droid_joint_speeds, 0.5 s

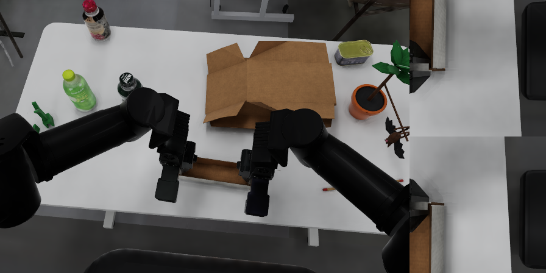R joints -53 -21 78 -62 53 -42 61, 411 -81 26, 0 1 -100, 0 100 1, 9. L joints -54 24 -81 -65 -52 -43 -60, 412 109 27, 0 0 -100, 1 100 0, 9. Camera 140 4 896, 39 6 -92, 15 -99 0

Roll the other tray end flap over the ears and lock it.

[-0.01, -0.20, -0.13, -0.36, -0.20, 0.05, 0.27, 0.76, 0.00, 0.00, 0.00, 0.00, 0.00, 0.00, 0.00, 0.99]
